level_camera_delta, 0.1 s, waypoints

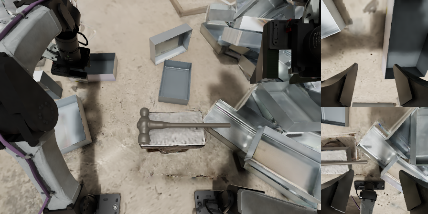R 262 257 202, 0 89 45, 100 0 0, 87. L -285 455 368, -35 93 7, -5 -10 99, 68. Camera 559, 2 90 44, 100 -2 0

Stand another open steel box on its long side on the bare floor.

R500500500 L519496520510500499499
